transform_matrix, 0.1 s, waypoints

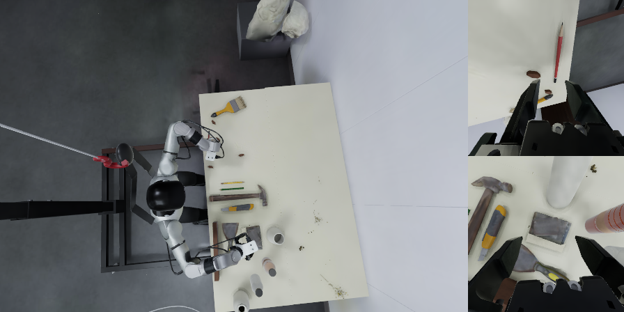R 344 -251 118, 53 18 -83, 31 -95 0, 81. L 204 289 58, -11 37 -92, -95 23 21, 39. Camera 283 -45 1360, 3 18 -98, 99 -11 1
right matrix: 0.787 0.311 0.533 0.344 0.257 -0.950 0.176 -0.251 0.561 -0.002 -0.828 0.118; gripper: 0.081
left matrix: -0.289 -0.951 -0.112 0.204 -0.900 0.230 0.370 0.289 -0.326 0.208 -0.922 0.058; gripper: 0.039

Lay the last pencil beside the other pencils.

right matrix: 0.793 0.306 0.527 0.344 0.252 -0.952 0.175 -0.252 0.555 -0.006 -0.832 0.119; gripper: 0.082
left matrix: -0.284 -0.951 -0.120 0.193 -0.900 0.222 0.375 0.295 -0.330 0.214 -0.919 0.059; gripper: 0.038
